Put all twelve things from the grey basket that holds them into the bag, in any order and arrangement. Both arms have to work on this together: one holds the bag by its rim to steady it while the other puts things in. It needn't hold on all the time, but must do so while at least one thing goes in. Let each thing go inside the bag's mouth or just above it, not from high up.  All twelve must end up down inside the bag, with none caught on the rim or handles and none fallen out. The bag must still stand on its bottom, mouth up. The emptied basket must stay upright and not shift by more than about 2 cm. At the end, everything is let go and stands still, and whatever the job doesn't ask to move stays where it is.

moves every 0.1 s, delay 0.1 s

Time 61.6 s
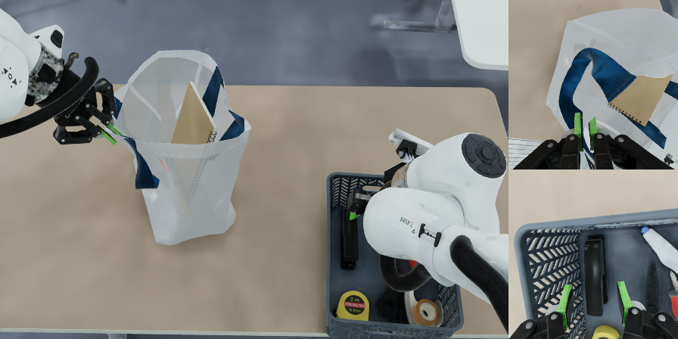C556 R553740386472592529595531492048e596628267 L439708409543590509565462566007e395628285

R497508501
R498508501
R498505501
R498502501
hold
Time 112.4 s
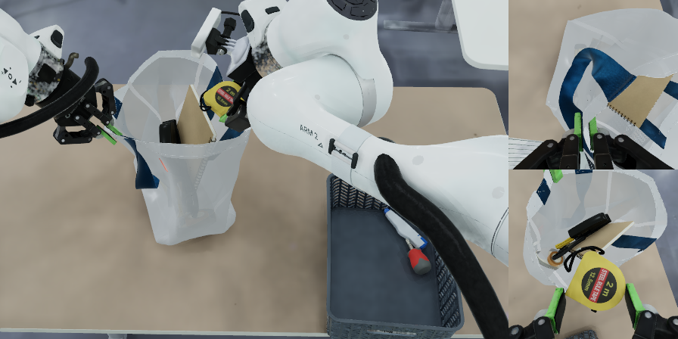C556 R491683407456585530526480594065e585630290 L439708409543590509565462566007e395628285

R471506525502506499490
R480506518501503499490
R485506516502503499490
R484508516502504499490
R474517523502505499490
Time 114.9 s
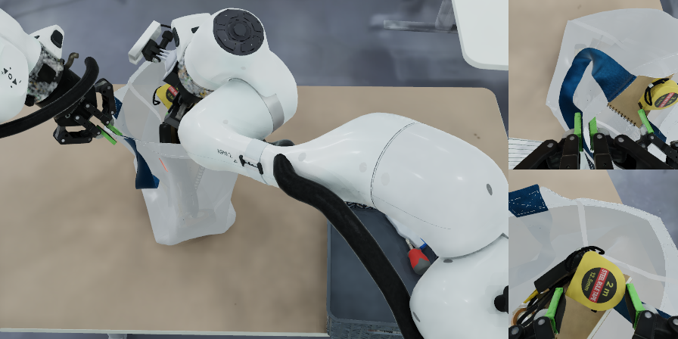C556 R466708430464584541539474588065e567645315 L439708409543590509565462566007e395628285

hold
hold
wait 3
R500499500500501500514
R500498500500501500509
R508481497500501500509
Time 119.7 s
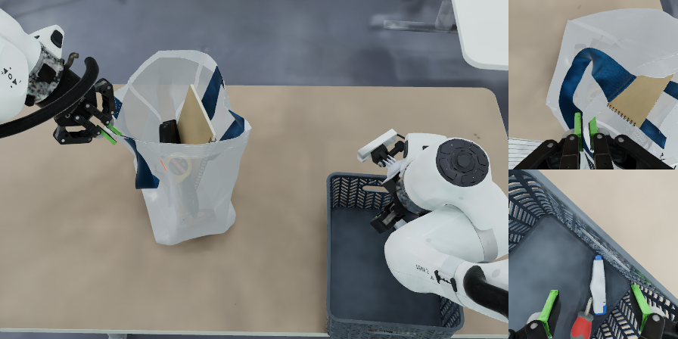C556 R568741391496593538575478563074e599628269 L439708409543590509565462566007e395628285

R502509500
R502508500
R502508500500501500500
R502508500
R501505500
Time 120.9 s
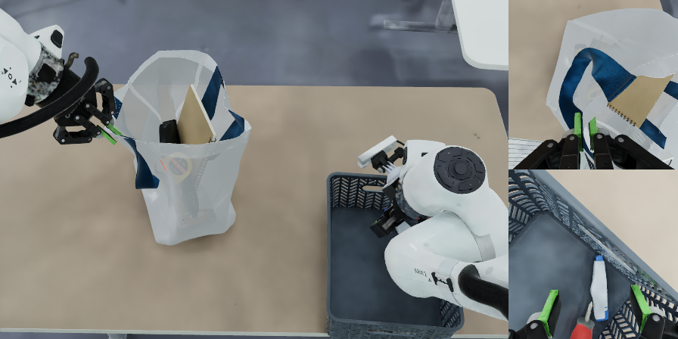C556 R568745392497593537575478562074e598628272 L439708409543590509565462566007e395628285

hold
hold
R505512503500500500460
R509521506500501500460
R510523508500501500460
R505517506500500500465
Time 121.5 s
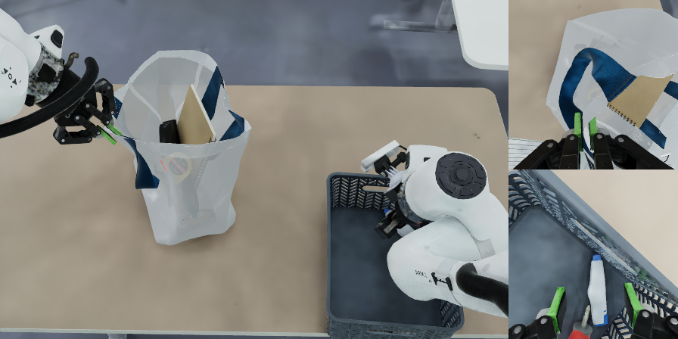C556 R571751392497593537576478561058e597628276 L439708409543590509565462566007e395628285

R502512503500500500474
R501512502500500500483
R502512503500500500492
R501509502
R501508502
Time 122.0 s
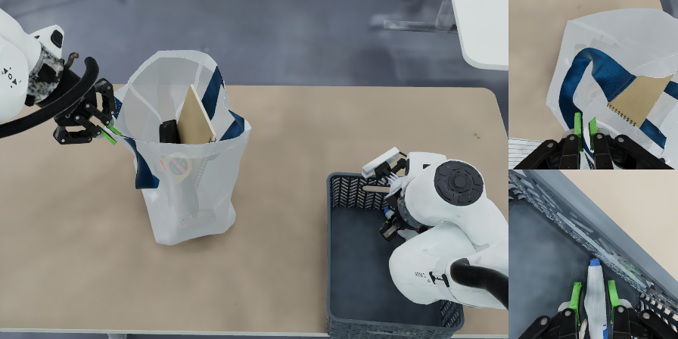C556 R572757394497593537576478561027e596628283 L439708409543590509565462566007e395628285

R501506502
R501505502
R500503501
R497502500499500501500
R496502498498500503500
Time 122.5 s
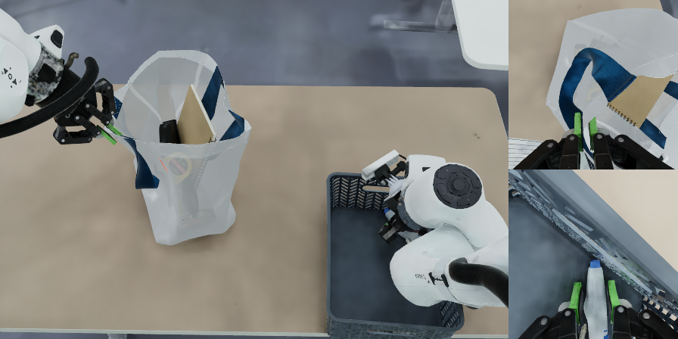C556 R573759394497593537576478561027e595628285 L439708409543590509565462566007e395628285

R496502498498500503500
hold
hold
hold
R501501500499499500473
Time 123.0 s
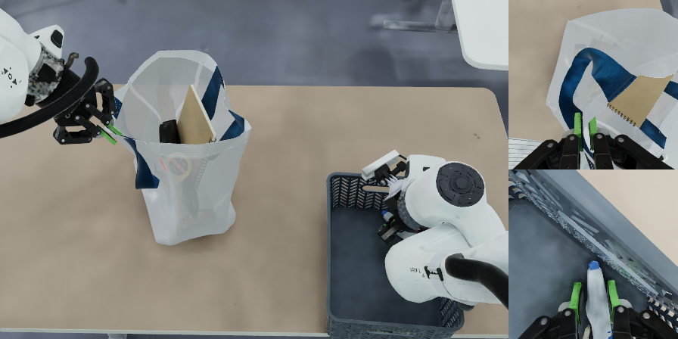C556 R571759393495593536577481561027e595628285 L439708409543590509565462566007e395628285

R500501500499499500473
R500500501500500500475
R500501501500500500476
R500501501500500500476
hold
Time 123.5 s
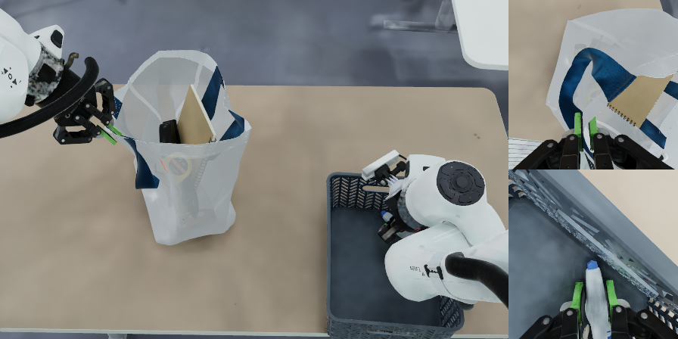C556 R572759393495593535576481562024e596628285 L439708409543590509565462566007e395628285

hold
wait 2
R498488496
R495475493
R490456489500500501490
R488449486499501502490
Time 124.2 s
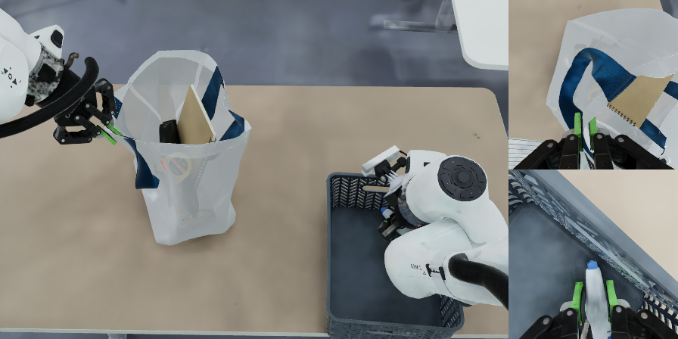C556 R570753392494593536576481562024e597628280 L439708409543590509565462566007e395628285

R484448489499501503490
R482448492499500503490
R477450496498500503490
R476451498498501503490
R471453503498501504490
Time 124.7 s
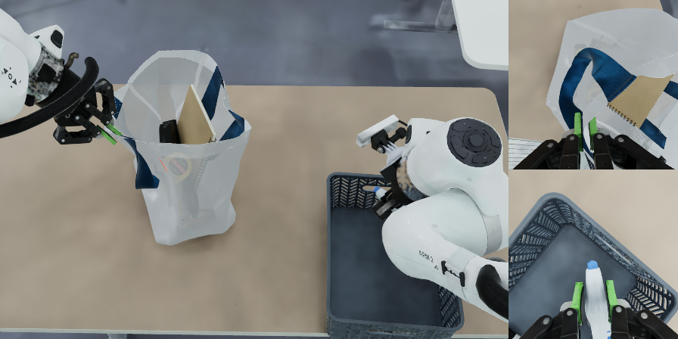C556 R561727389490593534578486561024e602629261 L439708409543590509565462566007e395628285

R469455505499501505490
R467458508498502506490
R465460511498502506490
R462464515498502506490
R461465516499502506490
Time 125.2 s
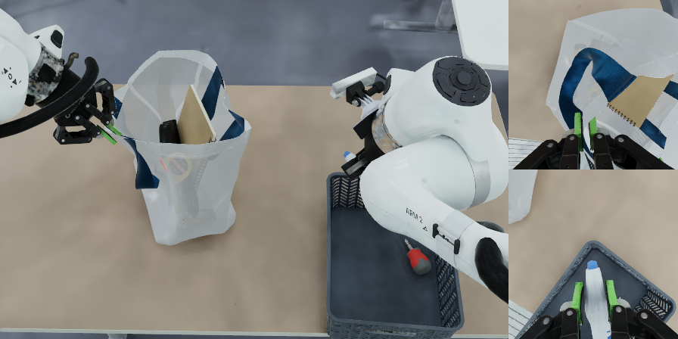C556 R543705393481593533580495560024e601629264 L439708409543590509565462566007e395628285

R460468517498502506490
R459469517498502506490
R463476516498501505490
R468481513499501504490
R472484512499502504490
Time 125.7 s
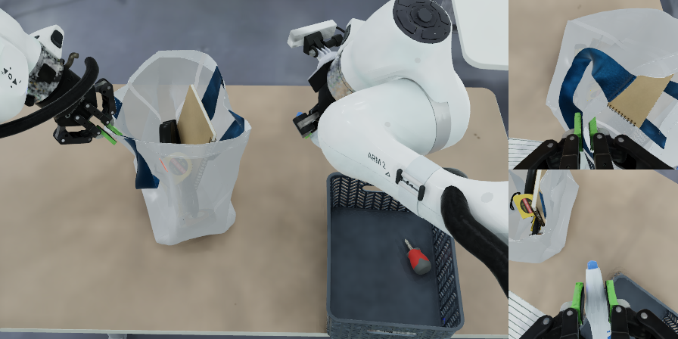C556 R523691401472591531582505558024e595628275 L439708409543590509565462566007e395628285

R483488507
R482491507499501502490
R476490509500501503490
R466487513500501504490
R480492509
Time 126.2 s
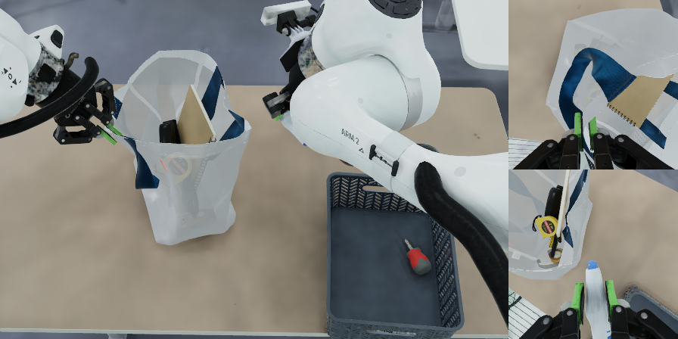C556 R510686406467589531582511556024e591629283 L439708409543590509565462566007e395628285

R482494509499501502490
R476494510499502503490
R465494514499501504490
R480497509
R482497508500501502490
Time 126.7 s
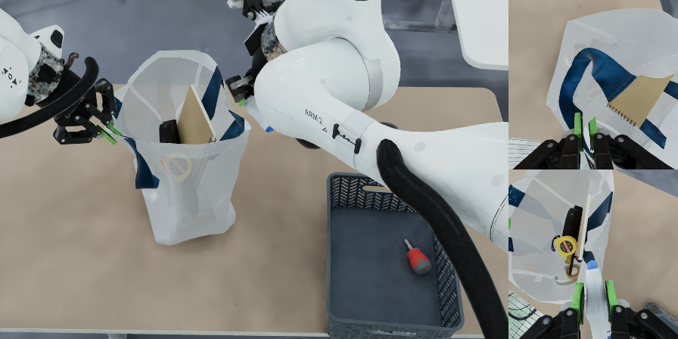C556 R496685412463588530582516555024e585631293 L439708409543590509565462566007e395628285

R476498509500502503490
R464501514500502504490
R479502511
R483502508500501502490
R479504507500501502490
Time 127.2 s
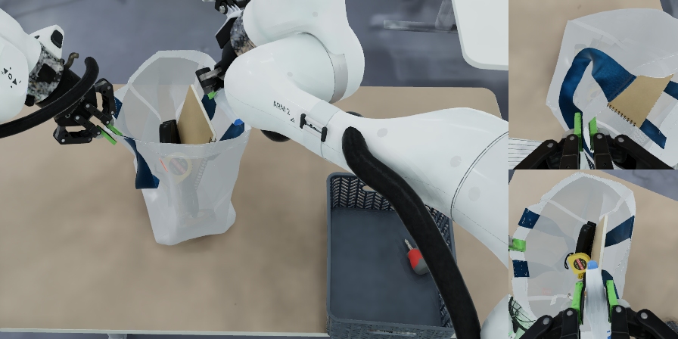C556 R484686417460586530583520553024e579634301 L439708409543590509565462566007e395628285

R467510512500501503490
R480507510
R486507508501501501490
R483511505500501501490
R475519508500501502490
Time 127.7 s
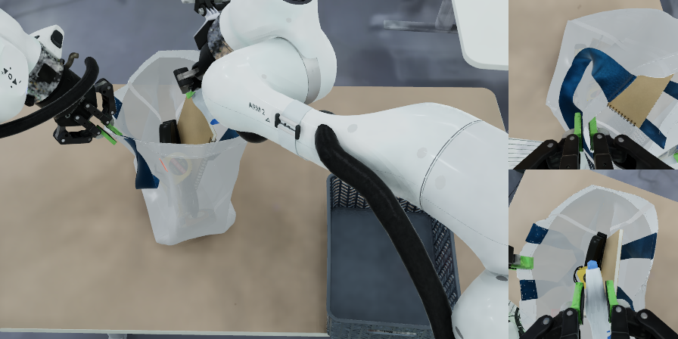C556 R474692421457585530582524552024e574638308 L439708409543590509565462566007e395628285

R483514508
R492507505
R494506500
R491511501
R492510503501501501490
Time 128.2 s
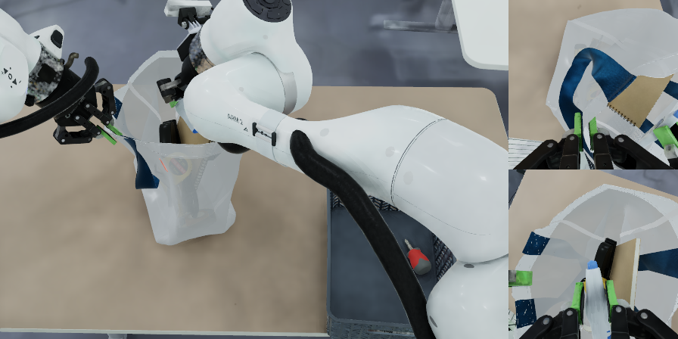C556 R466701423456584530582525551024e570642312 L439708409543590509565462566007e395628285

R495504502
R497502500
R496503500
R496503501
R496503501
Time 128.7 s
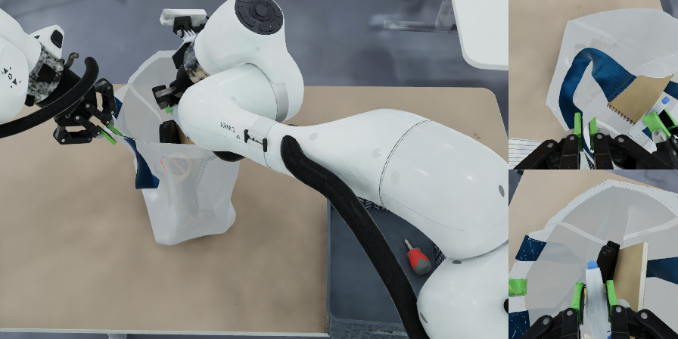C556 R463705424455584530582526551024e568644314 L439708409543590509565462566007e395628285

R496502501
R497500501
R499497501
R500495500
R501496500
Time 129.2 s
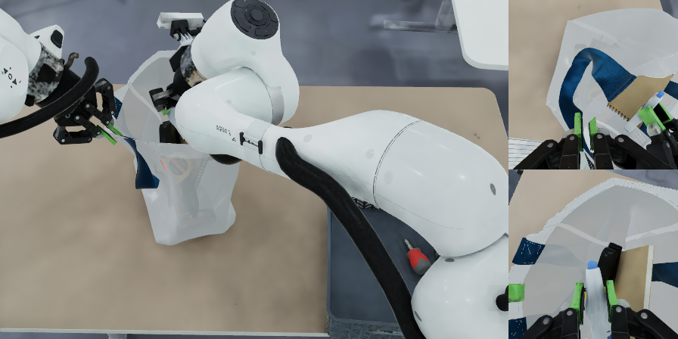C556 R462707425455584531582526551024e567645315 L439708409543590509565462566007e395628285

R501497499
R501497499
R501498499
hold
hold
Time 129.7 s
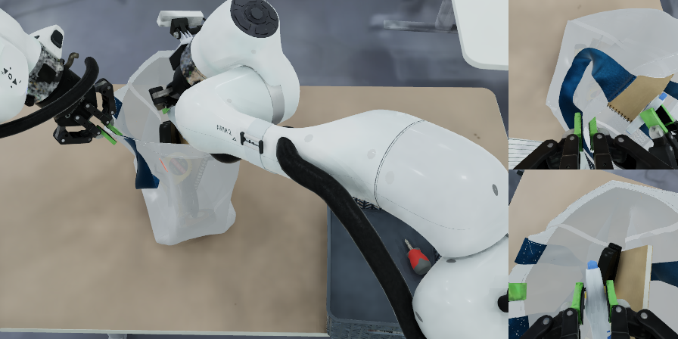C556 R462706425455584531582525551024e567645315 L439708409543590509565462566007e395628285

hold
R500499500500500500521
R500498500500500500521
R512483493500501499521
R525469487499501497514
R533468482499501495505
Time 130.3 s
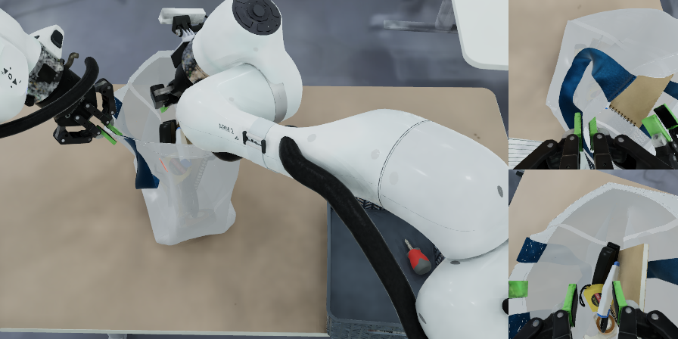C556 R465702423456584531583524550042e569643313 L439708409543590509565462566007e395628285

R531480483499501495500
R527491487500501496500
R518493491
R521492488500500497500
R525496486499500495500
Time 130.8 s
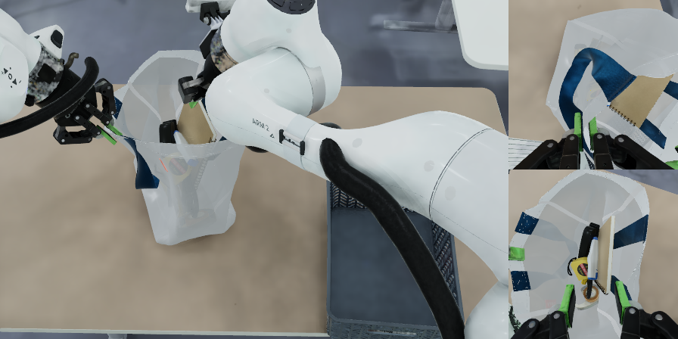C556 R479692416463587531585519549044e577635302 L439708409543590509565462566007e395628285

R532495483499501494500
R522494488500501496500
R520498488500501496500
R525502487499501495500
R533499483499501494500
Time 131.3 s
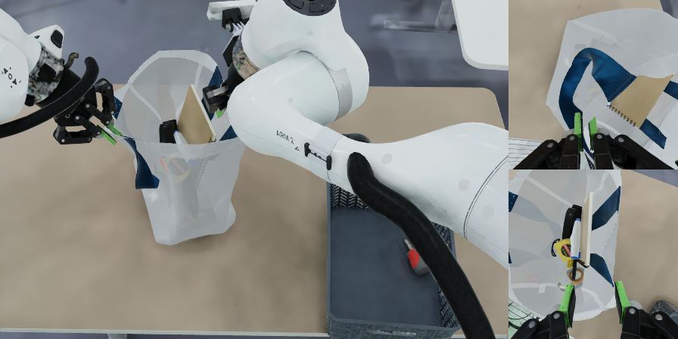C556 R492690410471591531587512547044e582632295 L439708409543590509565462566007e395628285

R522497487500501496500
R520502488500501496500
R525505487499501495500
R533503482499502494500
R522500487500501496500
